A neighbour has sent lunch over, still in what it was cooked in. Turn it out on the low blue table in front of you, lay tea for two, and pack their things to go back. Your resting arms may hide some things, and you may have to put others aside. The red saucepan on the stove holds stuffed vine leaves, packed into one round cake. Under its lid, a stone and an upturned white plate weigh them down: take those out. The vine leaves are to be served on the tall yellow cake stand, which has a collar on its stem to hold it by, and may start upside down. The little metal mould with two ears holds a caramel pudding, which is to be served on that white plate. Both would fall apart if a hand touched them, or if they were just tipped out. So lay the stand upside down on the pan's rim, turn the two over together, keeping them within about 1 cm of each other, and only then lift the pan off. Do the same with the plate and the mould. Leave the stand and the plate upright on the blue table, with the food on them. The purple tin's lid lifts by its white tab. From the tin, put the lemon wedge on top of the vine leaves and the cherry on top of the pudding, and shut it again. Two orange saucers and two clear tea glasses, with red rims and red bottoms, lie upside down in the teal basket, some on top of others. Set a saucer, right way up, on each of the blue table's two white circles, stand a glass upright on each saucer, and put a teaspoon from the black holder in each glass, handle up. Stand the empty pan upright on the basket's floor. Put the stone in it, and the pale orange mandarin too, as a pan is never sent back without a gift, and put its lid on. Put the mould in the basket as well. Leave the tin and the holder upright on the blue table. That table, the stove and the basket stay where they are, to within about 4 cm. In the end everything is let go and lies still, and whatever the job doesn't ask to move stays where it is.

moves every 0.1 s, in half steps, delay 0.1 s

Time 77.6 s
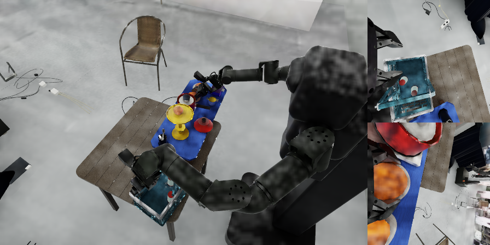C549 R512764543426566512517501599081e625693510 L455724356477596516570505571057e536661318

L531506554494520502500
L535512559494522502500e498494501
L535512562495522504500e497492502
L533506560495522504500
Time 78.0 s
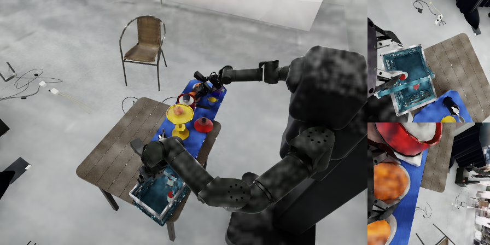C549 R512764543426566512517501599081e625693510 L461725367477596516579509560057e536661318

L533506560495522504500
L534510565495522504500
L533510563495522504500
L536512560495522504500
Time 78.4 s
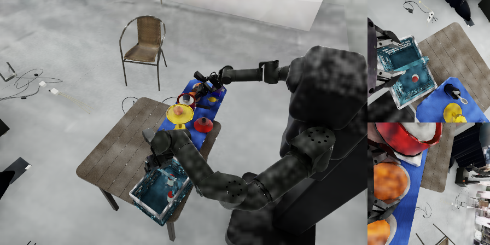C549 R512764543426566512517501599081e625693510 L468726379477596516587513547057e535661321

L537512562494522505500e490490520
L536512563494522505500e488486524
L533506563495524504500
L531506564495524504500
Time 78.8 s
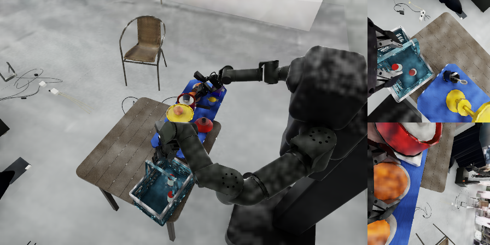C549 R512764543426566512517501599081e625693510 L475729393477596516594517531057e533660326

L533508563495522504500
L536508563495522504500
L535508562495522504500
L533514553495524504500e490482530
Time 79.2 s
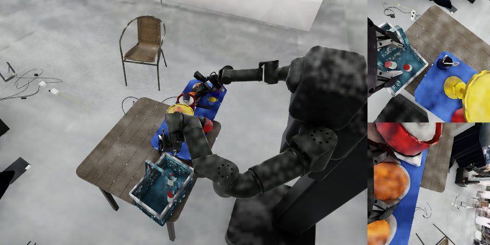C549 R512764543426566512517501599081e625693510 L482731405477596516597521516057e531659331

L528518544495526504500e493478523
L515526513492526506500
L510536497492526506500
L508548474491516504500
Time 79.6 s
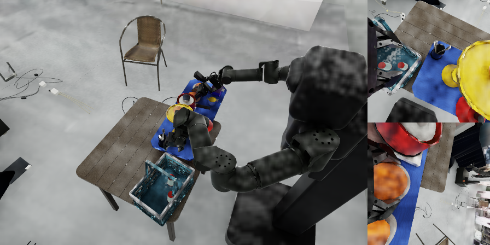C549 R512764543426566512517501599081e625693510 L486735410477596517597524499057e530657334

L502552460489508506500
L502556456488494507500
L504560452485482507500
L504560456485476504500
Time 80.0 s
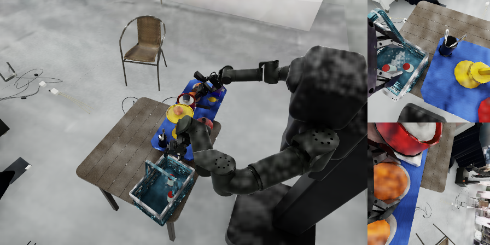C549 R512764543426566512517501599081e625693510 L485746401471595507595530497057e531661334

L505560461484474502500
L507560460484472499500
L508560461485472497500e504534538
L506556462486474495500e502522539
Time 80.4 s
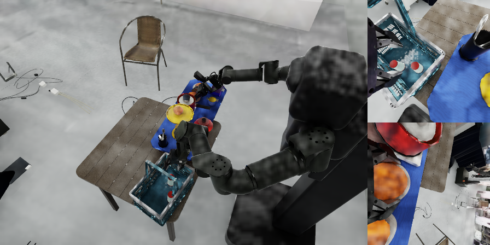C549 R512764543426566512517501599081e625693510 L485757392470595490594531513057e532670339

L501550462484476495500
L502546466485480494500
L505542474490482493500
L504532479492484493500
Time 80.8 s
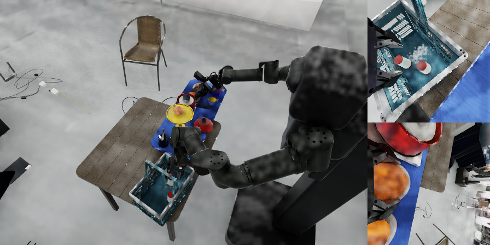C549 R512764543426566512517501599081e625693510 L485765386475594478593530522057e532673346

L505528481494486495500e499498528
L503524485496490495500e497490525
L494516482495492496500
L497514487495492496500
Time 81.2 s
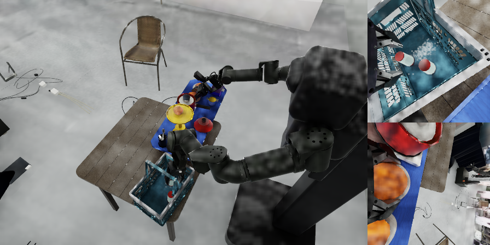C549 R512764543426566512517501599081e625693510 L485771381482594471591527530057e533674351

L500516490498492497500
L503516490498494497500
L502516489496494495500e499494521
L502512493498496497500e499490521
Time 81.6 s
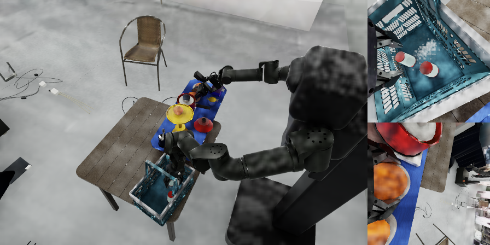C549 R512764543426566512517501599081e625693510 L485774379485594469591525534057e533674354

L496506491497496500500
L496508491499496498500
L501510494498496497500
L502506496
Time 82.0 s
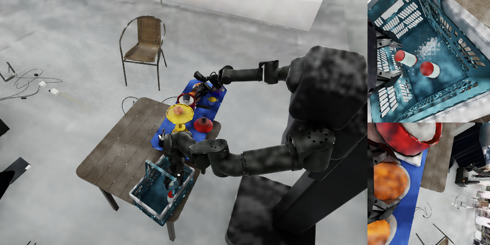C549 R512764543426566512517501599081e625693510 L485775377488594467590524537057e533674357

L503504500
L503504498
L503504498
L503504498
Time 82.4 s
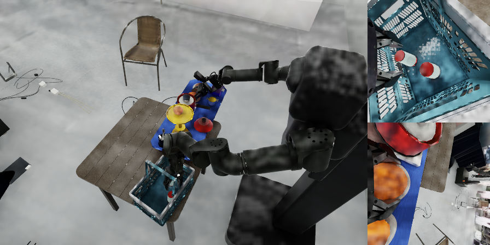C549 R512764543426566512517501599081e625693510 L485776377489594467590524537057e533674358

L502502499
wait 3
L500506497501498502500
L498510494501494502500
L498512491501492502500
L498510494501494502500
L498512497503494500500
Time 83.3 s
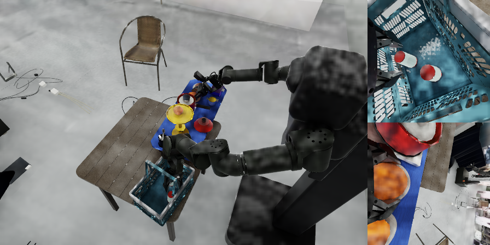C549 R512764543426566512517501599081e625693510 L484777375488593466588526540057e534675358

L496510495501494502500
L498510494501494502500
L499512496502494503500e499496506
L498512497502494503500e500496507
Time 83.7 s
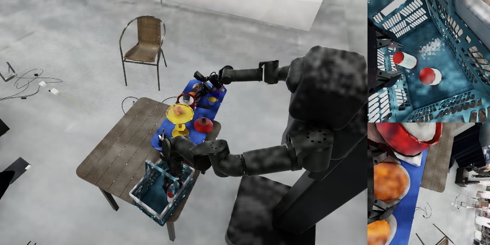C549 R512764543426566512517501599081e625693510 L484780375489594467586526544057e534676359

L489504488498494504500
L492506493500494503500
L496510495501494502500
L499514498
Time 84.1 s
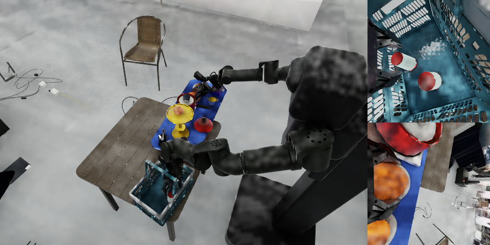C549 R512764543426566512517501599081e625693510 L483781372488593466583528548057e535677360

L499514498
L502512499
L502512496
L500514497
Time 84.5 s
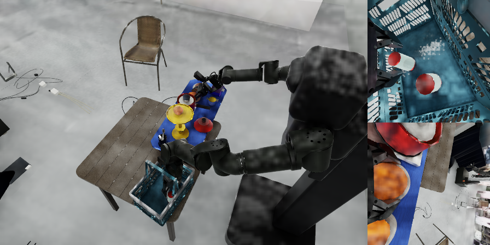C549 R512764543426566512517501599081e625693510 L482784372488594467583527549057e535678361

L500512497
L502506499
hold
hold
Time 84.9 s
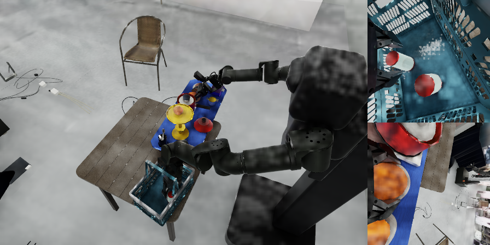C549 R512764543426566512517501599081e625693510 L482785371489594467583527549057e536679361

hold
L500500500500500500460
L500500500500500500460
L500500500500500500460
L500500500500500500460
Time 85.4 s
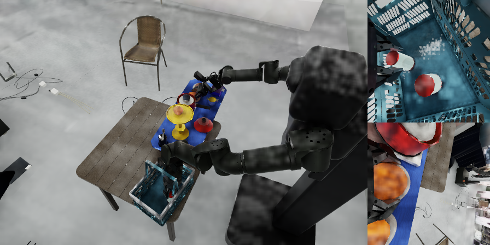C549 R512764543426566512517501599081e625693510 L482785371489594467583527549042e536679361

L500500500500500500460
L500500500500500500460
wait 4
R500500500500500500519 L501498502
R500500500500500500519 L501496502
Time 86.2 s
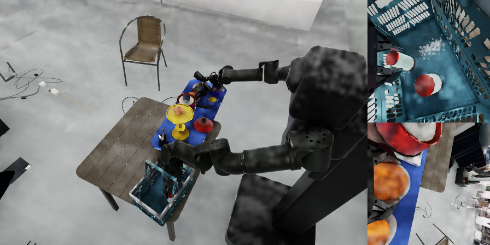C549 R512764543426566512517501599081e625693510 L482785371488594467583528549042e536679361

R500500500500500500517 L502488506
R500500500500500500506 L503480510
R504494499 L503470518502506499490
R510488500 L506464521499512496490
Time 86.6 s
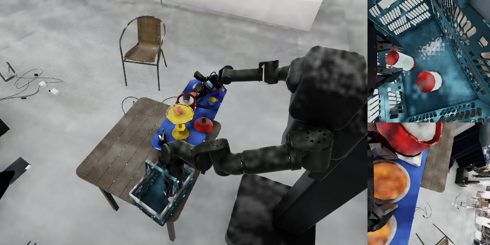C549 R512764543426566512517501599099e625693511 L484783373489594466584527548042e535677361

R525472496 L507454530499514496490
R535460493 L510446536499516496490
R539454485502500499475 L513432543514518502490
R540454477502500499475 L515424549528518507490
